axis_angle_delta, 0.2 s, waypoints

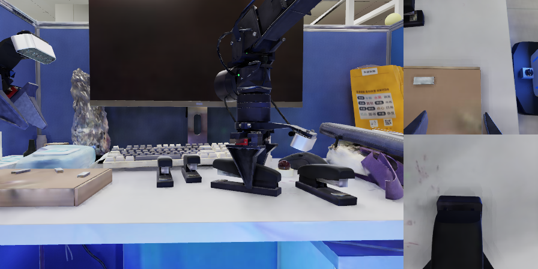R 428 -90 21, 0 0 -100, -86 51 0, 31. L 364 253 118, 1 -71 -71, -100 -3 2, 46. Camera -32 -5 117, 100 1 -4, 1 -100 0

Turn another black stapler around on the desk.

right position: -0.3 0.2 1.1; rotation: 0.00 -0.01 1.00 7.2; gripper: 0.0
left position: 0.0 0.0 0.0; rotation: 0.61 -0.18 -0.77 0.1; gripper: 4.6
